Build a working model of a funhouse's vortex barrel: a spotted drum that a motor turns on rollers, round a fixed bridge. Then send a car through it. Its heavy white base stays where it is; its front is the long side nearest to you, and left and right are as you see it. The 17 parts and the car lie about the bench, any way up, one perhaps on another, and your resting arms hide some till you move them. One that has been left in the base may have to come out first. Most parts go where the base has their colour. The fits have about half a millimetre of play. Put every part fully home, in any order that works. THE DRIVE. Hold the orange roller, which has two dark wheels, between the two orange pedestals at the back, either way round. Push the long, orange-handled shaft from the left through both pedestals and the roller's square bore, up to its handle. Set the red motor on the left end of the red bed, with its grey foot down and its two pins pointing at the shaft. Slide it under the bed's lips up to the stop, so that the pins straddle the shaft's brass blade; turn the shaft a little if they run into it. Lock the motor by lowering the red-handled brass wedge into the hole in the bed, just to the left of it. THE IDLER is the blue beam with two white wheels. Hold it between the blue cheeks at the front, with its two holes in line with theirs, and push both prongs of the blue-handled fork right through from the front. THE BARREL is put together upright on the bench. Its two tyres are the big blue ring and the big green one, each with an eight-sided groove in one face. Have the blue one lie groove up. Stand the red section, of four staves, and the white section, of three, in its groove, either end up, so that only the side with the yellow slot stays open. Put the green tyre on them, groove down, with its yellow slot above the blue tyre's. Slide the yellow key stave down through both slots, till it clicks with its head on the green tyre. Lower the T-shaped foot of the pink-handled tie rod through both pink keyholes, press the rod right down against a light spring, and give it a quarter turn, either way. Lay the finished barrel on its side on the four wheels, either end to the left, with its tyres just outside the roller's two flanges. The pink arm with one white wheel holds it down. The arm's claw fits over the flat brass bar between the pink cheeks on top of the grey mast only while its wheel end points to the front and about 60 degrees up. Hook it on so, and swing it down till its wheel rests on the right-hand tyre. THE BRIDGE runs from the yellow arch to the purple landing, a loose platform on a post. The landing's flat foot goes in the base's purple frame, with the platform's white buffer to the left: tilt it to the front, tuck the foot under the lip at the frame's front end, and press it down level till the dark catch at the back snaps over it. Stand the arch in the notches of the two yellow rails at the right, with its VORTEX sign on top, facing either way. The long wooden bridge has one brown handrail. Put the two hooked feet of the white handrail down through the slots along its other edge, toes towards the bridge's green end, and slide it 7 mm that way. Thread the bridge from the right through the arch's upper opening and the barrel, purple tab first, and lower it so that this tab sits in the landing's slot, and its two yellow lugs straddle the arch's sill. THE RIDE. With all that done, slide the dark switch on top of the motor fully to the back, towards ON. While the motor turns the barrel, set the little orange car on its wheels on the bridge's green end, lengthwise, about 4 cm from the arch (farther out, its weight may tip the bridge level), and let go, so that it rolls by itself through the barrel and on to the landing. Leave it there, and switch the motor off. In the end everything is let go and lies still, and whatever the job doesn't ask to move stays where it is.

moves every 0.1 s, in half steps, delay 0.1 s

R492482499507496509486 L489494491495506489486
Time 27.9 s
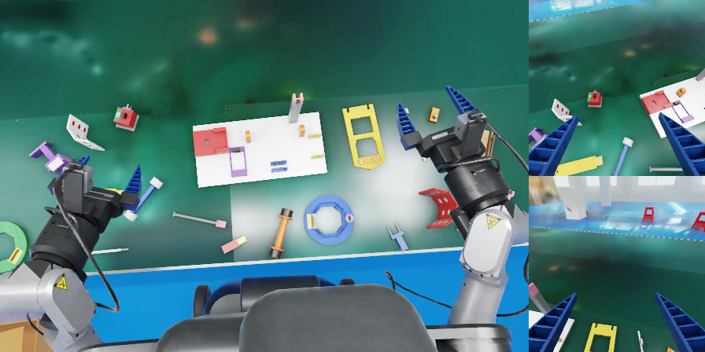C581 R581698321470526592595501531102e587690193 L424701287516556581598500481102e431691178

R482466500514492518486 L480488482490512479486
R480462500519490526477 L459484472483514472478e392446495
R476458497525488535484e502498496 L453484465477518465484e380428495
R470460499526490543477e487506505 L442494458468514464477
R464468496521488544485 L444498456460512462484
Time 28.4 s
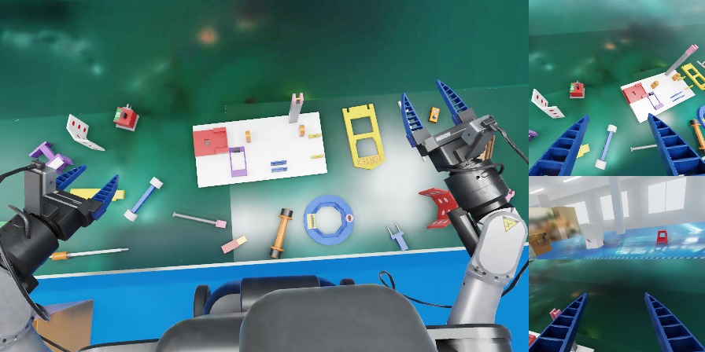C581 R575685320457496590589518543067e585690194 L416698278544561566590467470067e411678179

R456468497519486550492 L446500460457508465492e405406522
R458466500519486552500 L446504462453502469500e406382514
R456472497510488553500e468510517 L448518456446496474500
R454474495504488557500e475506505 L448520456444492478500
R445486490496484554500 L452522457446488482500e452390539
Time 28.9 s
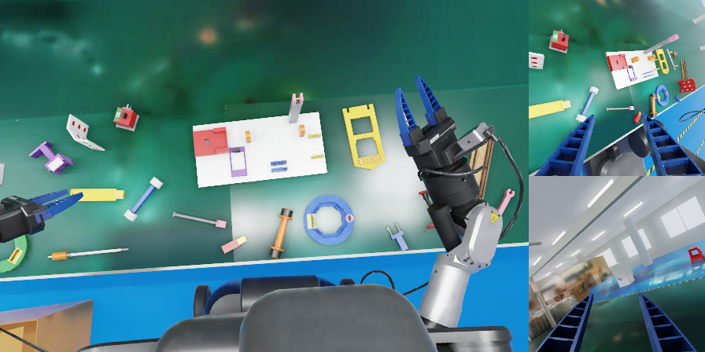C581 R564676319457463582566550557060e575694197 L404699268564567537574434491060e391655187

R445490488490484553500 L450526457443482488500
R446490482483484548500 L450530457443478492500
R446494478475484546500e505490454 L454530459446476494500
R446500474468482539500e538482442 L454532461448470501500
R439510469461478530500 L456534461449468505500
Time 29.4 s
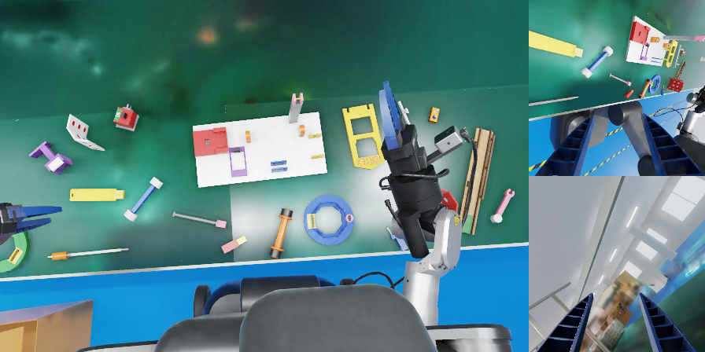C581 R552674316463459584531579552060e572693192 L393706259565574517566434536060e385636198

R443512464456478521500 L459532466455466507500
R444516460454476515500 L457534467457462510500
R446522454453474505500 L457538467461460512500
R447526452452474497500 L459538468464458514500e499482508
R449528450453474489500 L459540466466456519500e500470502
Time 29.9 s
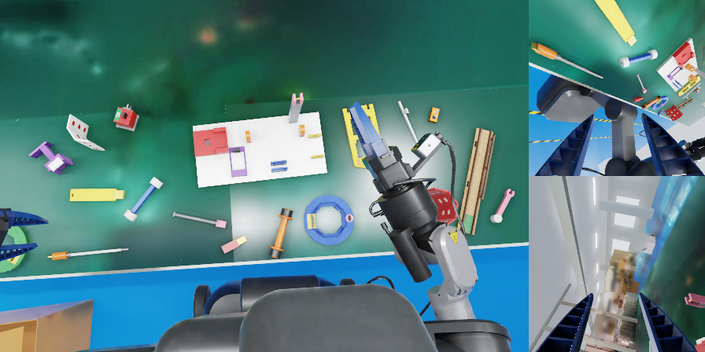C581 R539680307450494587509599512060e600677188 L381716250553585507545465582060e384632202

R449530448455472485500 L460542464468456521500
R451532449458470481500 L464546464472456521500
R457534449458472478500 L464548464475454524500
R463534452463474474500 L465550466479456524500
R467532454467474472500 L468550464482460522500
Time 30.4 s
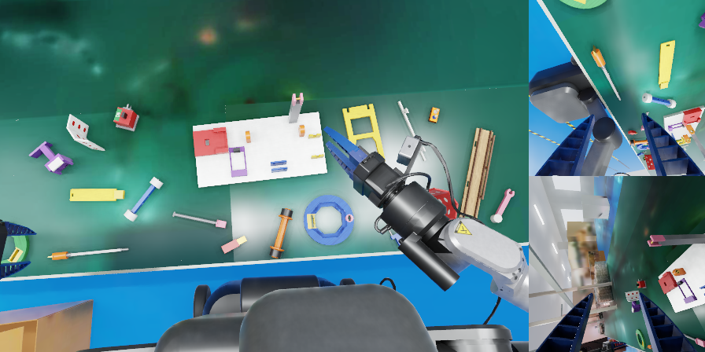C581 R528690294435536567525593474060e628645213 L371728242532595504509493599060e384626201

R474528463472476475500 L475544471486468519500
R479522470478480476500 L480538478490474517500
R481524472480482476500 L489520487495488510500
R479522470480482478500 L499504492
R479526470478482476500
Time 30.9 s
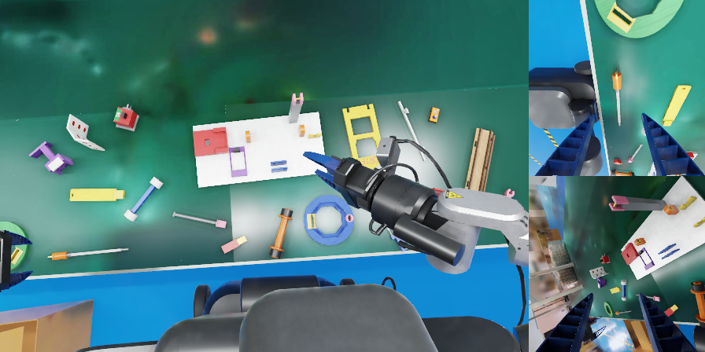C581 R523698285436562545547578459060e627628234 L367735238521598502490500600060e384624201

R477530469479480474500
R470536463475478469500
R468544456472476465500
R465548454472472463500
R467554452472474461500
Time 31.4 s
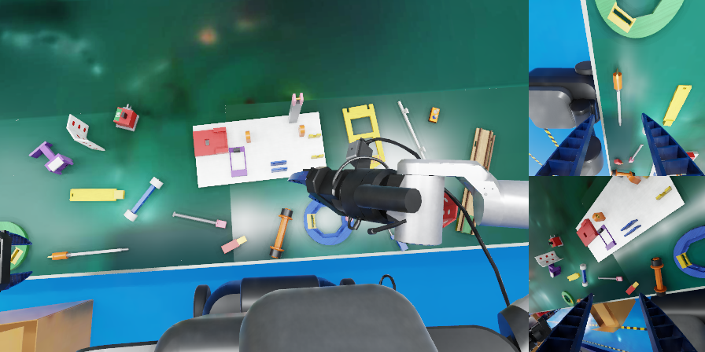C581 R517711272456589511578544455060e611629255 L367735238520598501491500600060e384624201

R467560450472474461500
R467566448470474461500
R471570453472478463500
R475572455475480465500
R482564464481484472500
